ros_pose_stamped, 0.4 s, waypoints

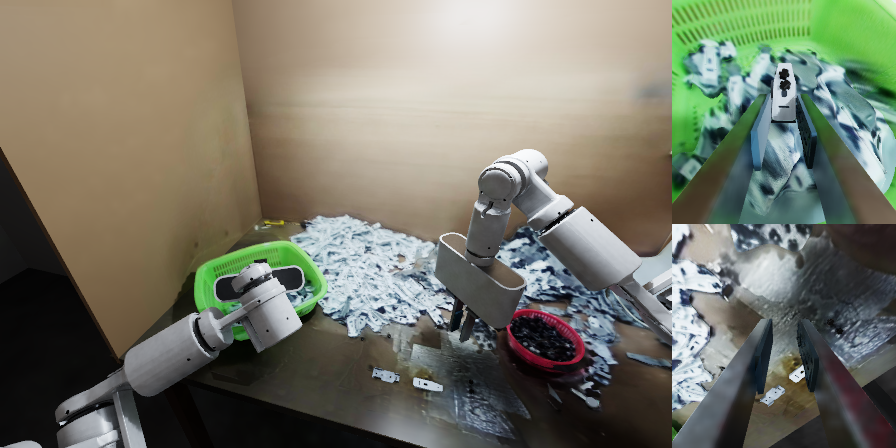R 482 -233 79, 0 0 -100, -91 -41 0, 19. L 625 177 67, 70 15 -70, 21 -98 0, 19. Base. Camera 51 6 590, 86 0 -52, -1 -100 -2
right_pose: {position: {x: 0.4816, y: -0.2330, z: 0.0788}, orientation: {x: -0.841, y: 0.542, z: -0.002, w: 0.000}}
right_gripper: {position: 0.0193}
left_pose: {position: {x: 0.6250, y: 0.1767, z: 0.0669}, orientation: {x: -0.917, y: -0.097, z: -0.384, w: 0.042}}
left_gripper: {position: 0.0189}
base: {forward: 0.0000, left: 0.0000, turn_left: 0.000}

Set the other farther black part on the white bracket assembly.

right_pose: {position: {x: 0.4816, y: -0.2331, z: 0.0788}, orientation: {x: -0.840, y: 0.542, z: -0.002, w: 0.000}}
left_pose: {position: {x: 0.6251, y: 0.1772, z: 0.0636}, orientation: {x: -0.917, y: -0.097, z: -0.384, w: 0.042}}
left_gripper: {position: 0.0138}
